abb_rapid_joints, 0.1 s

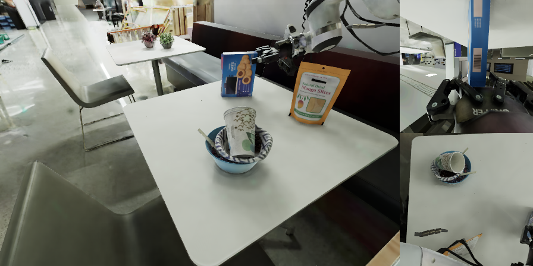R joints -45 70 29 -58 52 106 -120, 779 -158 172, 46 86 -23, -88 47 0, 80. Camera 121 441 422, 71 -37 -60, -48 -88 -4
MoveAbsJ [-45.2,69.8,29.2,-57.6,52.5,105.9,-119.8], vmax, fine, tool0;
g_MoveTo 80.1;

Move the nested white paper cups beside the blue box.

MoveAbsJ [-47.6,69.0,28.2,-56.8,51.6,102.1,-119.0], vmax, fine, tool0;
g_MoveTo 80.3;
